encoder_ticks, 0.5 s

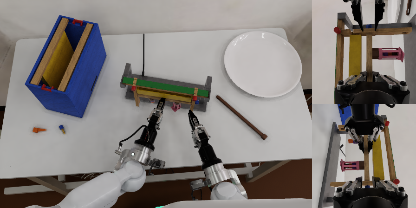R joints -66 55 -15 91 -55 -21 32, 486 -99 136, 95 31 2, -2 0 100, 26. L joints 40 -65 41 -76 45 29 -37, 550 -12 137, 92 -38 9, 9 -2 -100, 14. Camera 108 26 1081, 40 -1 -91, -2 -100 0
1296,2679,1880,3084,1418,1815,2408,26,2506,1313,2519,1183,2557,2374,1632,14

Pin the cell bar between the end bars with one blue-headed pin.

1304,2721,1890,3046,1374,1808,2425,26,2506,1313,2519,1183,2557,2374,1632,0
